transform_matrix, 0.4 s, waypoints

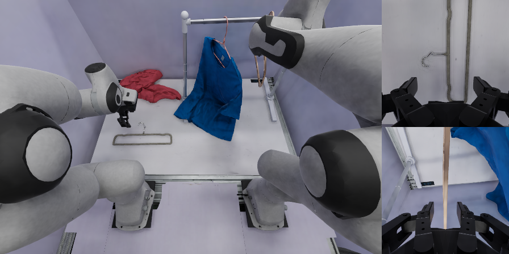R 522 -299 408, 47 -6 -88, 13 99 0, 37. L 343 345 170, 1 -2 -100, -100 -1 -1, 85. Camera -107 23 865, 50 1 -87, 0 -100 -2
right matrix: -0.874 0.131 0.467 0.522 0.117 0.991 -0.059 -0.299 -0.471 0.004 -0.882 0.408; gripper: 0.037
left matrix: 0.008 -1.000 0.012 0.343 -1.000 -0.008 -0.017 0.345 0.017 -0.012 -1.000 0.170; gripper: 0.085

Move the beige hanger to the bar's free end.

right matrix: -0.875 0.133 0.466 0.525 0.117 0.991 -0.063 -0.299 -0.470 -0.001 -0.883 0.406; gripper: 0.034
left matrix: 0.018 -1.000 -0.004 0.335 -1.000 -0.018 0.002 0.348 -0.002 0.004 -1.000 0.178
